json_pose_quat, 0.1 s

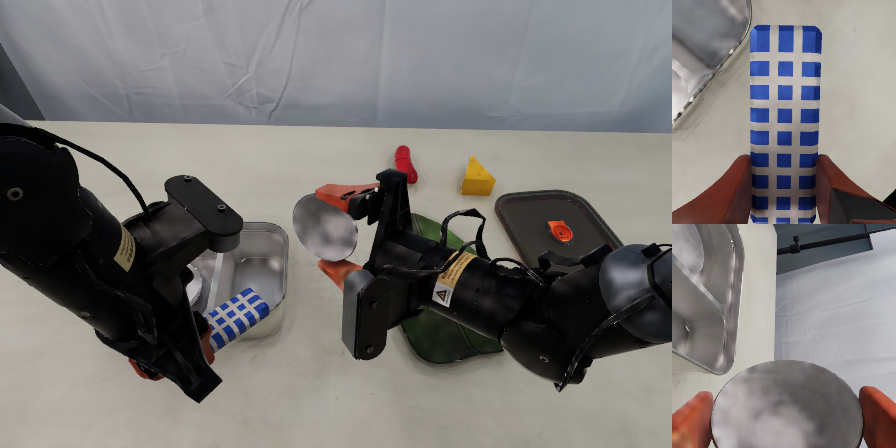R 319 -5 152, 63 75 -20, 28 2 96, 78. L 192 115 139, 15 -18 -97, -72 -69 2, 33. Camera -7 -6 485, 71 -1 -70, 1 -100 2
{"right": {"position": [0.319, -0.005, 0.152], "rotation": [0.155, 0.336, 0.696, 0.615], "gripper": 0.078}, "left": {"position": [0.192, 0.115, 0.139], "rotation": [0.054, 0.915, -0.387, 0.104], "gripper": 0.033}}

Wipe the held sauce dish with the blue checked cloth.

{"right": {"position": [0.319, -0.006, 0.152], "gripper": 0.065}, "left": {"position": [0.219, 0.085, 0.166], "rotation": [0.048, 0.915, -0.386, 0.107], "gripper": 0.020}}
